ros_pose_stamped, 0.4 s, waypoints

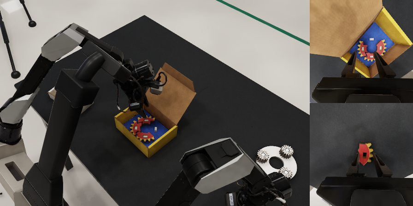R 358 -423 18, 21 23 -95, 74 -67 0, 39. L 364 20 96, 27 -31 -91, -76 -65 0, 47. Camera -106 -516 964, 45 47 -76, 72 -69 0
right_pose: {position: {x: 0.3578, y: -0.4232, z: 0.0179}, orientation: {x: -0.903, y: -0.401, z: -0.142, w: 0.063}}
right_gripper: {position: 0.0389}
left_pose: {position: {x: 0.3640, y: 0.0203, z: 0.0959}, orientation: {x: 0.888, y: -0.409, z: 0.190, w: 0.087}}
left_gripper: {position: 0.0467}

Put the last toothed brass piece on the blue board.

right_pose: {position: {x: 0.3572, y: -0.4172, z: 0.0585}, orientation: {x: -0.903, y: -0.400, z: -0.140, w: 0.065}}
right_gripper: {position: 0.0134}
left_pose: {position: {x: 0.3472, y: 0.0593, z: 0.0946}, orientation: {x: 0.876, y: -0.439, z: 0.180, w: 0.091}}
left_gripper: {position: 0.0970}
